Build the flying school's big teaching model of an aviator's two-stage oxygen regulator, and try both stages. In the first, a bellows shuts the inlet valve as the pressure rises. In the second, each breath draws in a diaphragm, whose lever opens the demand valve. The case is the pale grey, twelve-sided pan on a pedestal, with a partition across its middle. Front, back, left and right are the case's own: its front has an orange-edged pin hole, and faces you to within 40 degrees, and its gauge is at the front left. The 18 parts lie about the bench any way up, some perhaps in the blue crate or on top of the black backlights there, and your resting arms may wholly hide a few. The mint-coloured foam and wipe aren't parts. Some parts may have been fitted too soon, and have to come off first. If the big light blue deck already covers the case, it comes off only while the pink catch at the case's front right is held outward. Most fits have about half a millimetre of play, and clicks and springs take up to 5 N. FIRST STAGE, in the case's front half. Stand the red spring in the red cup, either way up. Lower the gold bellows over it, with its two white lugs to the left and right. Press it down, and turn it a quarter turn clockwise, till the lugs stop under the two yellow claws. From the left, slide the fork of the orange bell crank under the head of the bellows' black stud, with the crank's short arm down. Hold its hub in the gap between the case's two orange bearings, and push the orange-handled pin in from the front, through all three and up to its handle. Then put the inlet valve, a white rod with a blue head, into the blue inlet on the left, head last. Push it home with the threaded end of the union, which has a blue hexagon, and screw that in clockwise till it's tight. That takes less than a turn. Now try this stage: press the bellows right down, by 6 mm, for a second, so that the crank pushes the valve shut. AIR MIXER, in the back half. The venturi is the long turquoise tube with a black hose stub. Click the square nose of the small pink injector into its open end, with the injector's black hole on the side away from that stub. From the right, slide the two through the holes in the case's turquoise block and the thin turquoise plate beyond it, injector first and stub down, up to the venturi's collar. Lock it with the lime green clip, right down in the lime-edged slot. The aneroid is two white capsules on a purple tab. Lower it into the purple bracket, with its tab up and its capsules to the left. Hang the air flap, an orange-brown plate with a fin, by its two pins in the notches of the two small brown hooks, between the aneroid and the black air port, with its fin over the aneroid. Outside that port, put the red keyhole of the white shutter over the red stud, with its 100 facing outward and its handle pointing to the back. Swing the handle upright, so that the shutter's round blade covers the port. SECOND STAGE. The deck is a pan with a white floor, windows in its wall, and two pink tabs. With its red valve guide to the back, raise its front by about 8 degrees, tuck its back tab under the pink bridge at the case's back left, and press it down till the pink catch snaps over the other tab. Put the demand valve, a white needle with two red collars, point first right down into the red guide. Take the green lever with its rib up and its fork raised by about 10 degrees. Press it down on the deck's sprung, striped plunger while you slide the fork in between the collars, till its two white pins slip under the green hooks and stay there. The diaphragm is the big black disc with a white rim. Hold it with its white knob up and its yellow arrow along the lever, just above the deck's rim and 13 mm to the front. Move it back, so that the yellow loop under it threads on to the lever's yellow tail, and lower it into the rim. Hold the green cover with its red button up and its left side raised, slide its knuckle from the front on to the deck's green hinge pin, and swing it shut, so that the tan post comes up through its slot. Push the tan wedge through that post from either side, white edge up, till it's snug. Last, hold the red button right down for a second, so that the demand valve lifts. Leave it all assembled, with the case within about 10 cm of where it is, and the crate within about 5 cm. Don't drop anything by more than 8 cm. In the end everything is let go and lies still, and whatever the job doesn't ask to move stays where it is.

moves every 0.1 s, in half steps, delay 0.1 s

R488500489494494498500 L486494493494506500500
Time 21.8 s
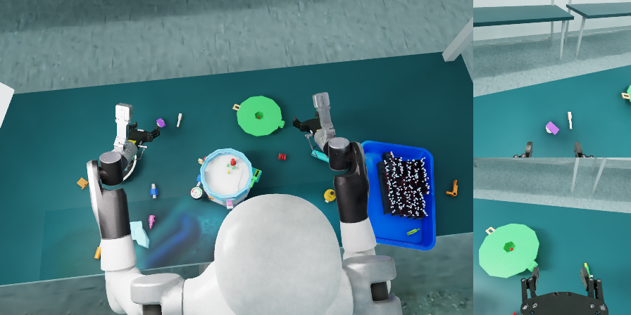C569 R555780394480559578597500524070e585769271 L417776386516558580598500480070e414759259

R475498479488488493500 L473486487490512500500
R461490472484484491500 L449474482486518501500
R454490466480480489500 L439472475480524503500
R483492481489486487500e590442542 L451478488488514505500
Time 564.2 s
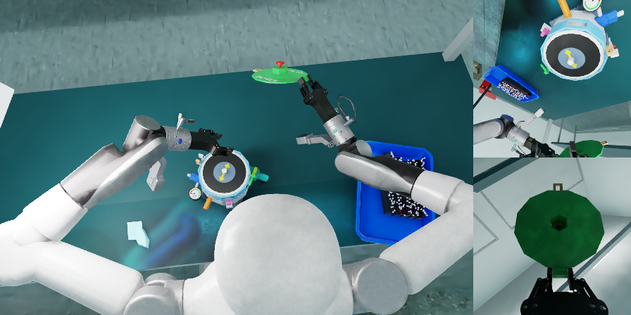C569 R544724396448481584428456446025e627697292 L487726348566571523444526578054e391679275

R464500450521482489490
R472504461514486493490
R478506463514488493490
R466502446521482489490e506520490 Le502488496
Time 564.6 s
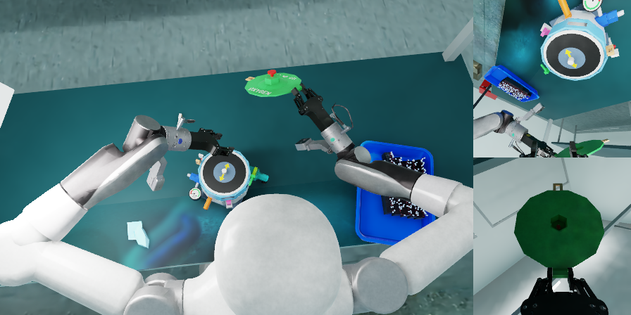C569 R539724388439475575432468434025e627699291 L487726348566571523444526579054e391679275

R472506455514486491490e509522488 Le502486496
R478504457512488493490
R469500444518484491490
R474500451516486493490
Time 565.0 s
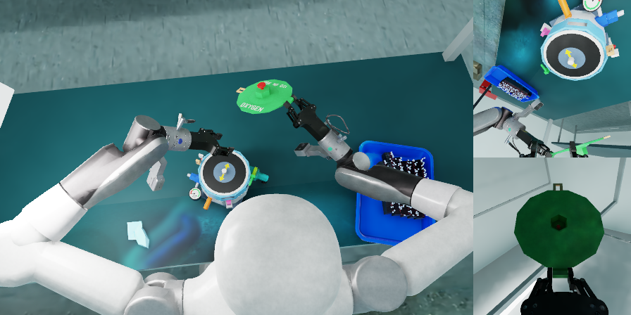C569 R532724377428471563439483423025e628702290 L487726348566571523444526579054e391677274

R476504449514486493490
R471502439516482491490e509514484
R475502443514484491490e509516484
R478502447514486493490
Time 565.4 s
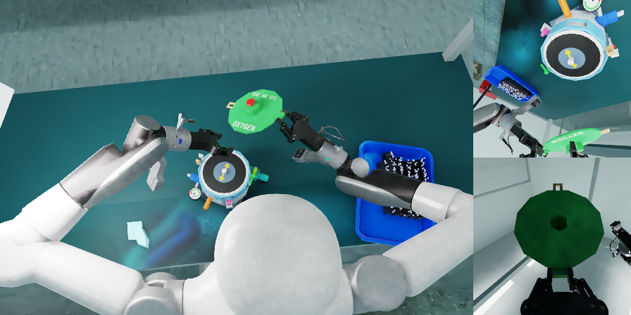C569 R525724365419469550448497414025e629703288 L487726348566571523444526579054e391677274

R473500441518484491490
R475500443516484493490
R478498449514486495490
R478498451514488493490
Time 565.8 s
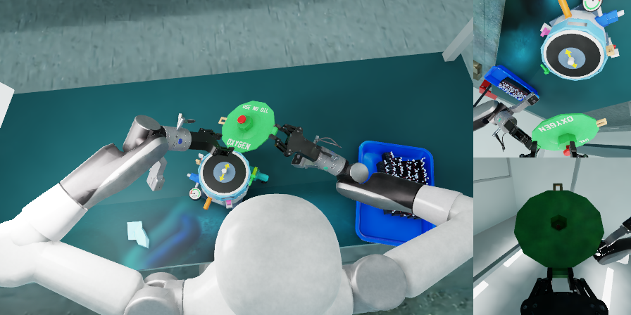C569 R520725353412469536459511409025e630704287 L487726348566571523444526579054e391677274

R484498461510490494490e507510488
R487498469508492496490e507512488
R491500478506494498490 Le502488496
R493500482504496498490 Le502488496
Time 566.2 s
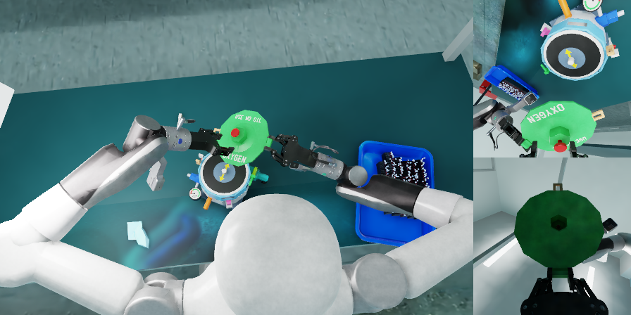C569 R516724345408470527466520408025e631705286 L487726348566571523444526579054e391677274

R493498484504496498490
R495498486504496498490
R495498488504496498490
R493496488504496498490
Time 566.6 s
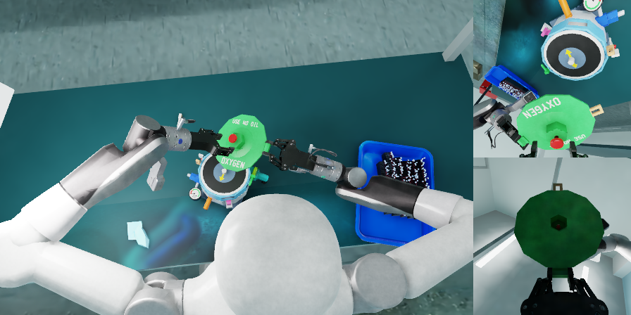C569 R515725342407471523470523408025e631705285 L487726348566571523444526579054e392676274

R493496486504496498490
R495496488504496498490
R498498494
Re502508494
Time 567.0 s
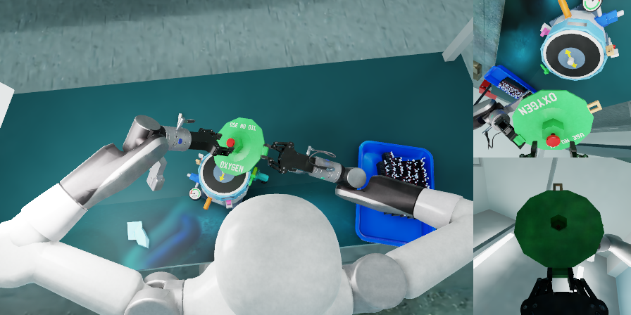C569 R514725340406472520473526407025e631705285 L487726348566571523444526578054e392676274

Re502508494
hold
hold
hold
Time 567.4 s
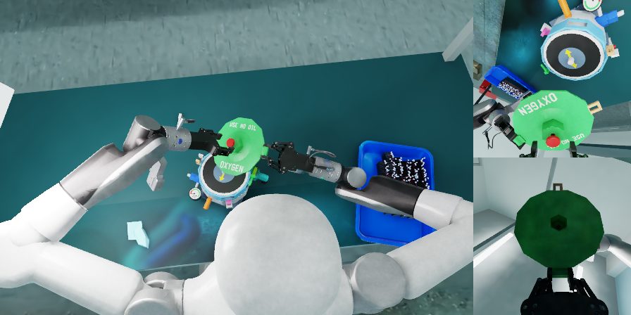C569 R514725340406472520473527408025e631706285 L487726348566571523444526579054e392676274

hold
L512512503
L520520507
L516520505500498500500
L512516505
L512516503
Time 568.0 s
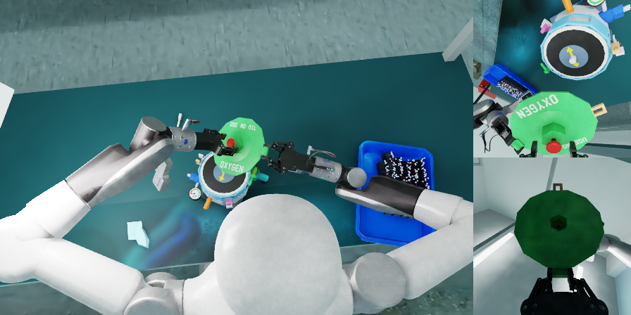C569 R514725340406472520473527408025e631706285 L490729349566571524444526578054e393675276

L510516502
L506512502
L506510504
L508512504
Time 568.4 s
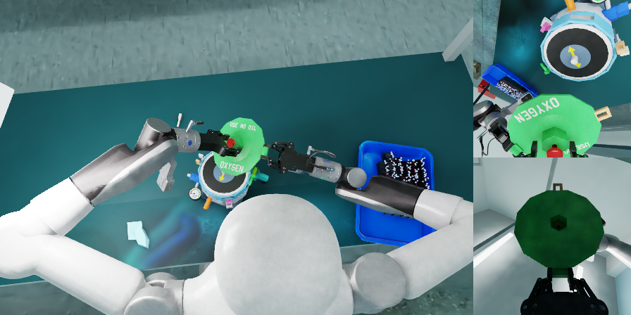C569 R514725340406472520473526408025e631706285 L492731349566571524444526578054e394676278

L508512506
L506512504
L502508504500500500460
L498504502500500500460
